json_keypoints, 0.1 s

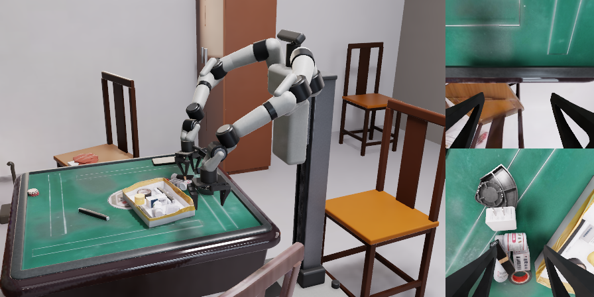R 437 -7 90, -1 10 -99, 80 60 5, 62. L 474 376 128, 0 0 -100, -100 0 0, 89. Camera 890 1712 840, -31 -89 -34, -94 33 0
{"right": {"points": [438.6, -20.0, 209.4, 404.5, -32.0, 87.9, 469.7, 17.1, 92.3]}, "left": {"points": [473.9, 376.2, 247.8, 419.6, 376.3, 127.8, 528.1, 376.7, 127.7]}}

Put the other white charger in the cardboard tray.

{"right": {"points": [430.8, -23.1, 209.6, 393.6, -36.2, 89.1, 458.0, 14.9, 91.7]}, "left": {"points": [473.9, 376.4, 247.6, 418.8, 376.5, 127.6, 528.8, 376.9, 127.6]}}
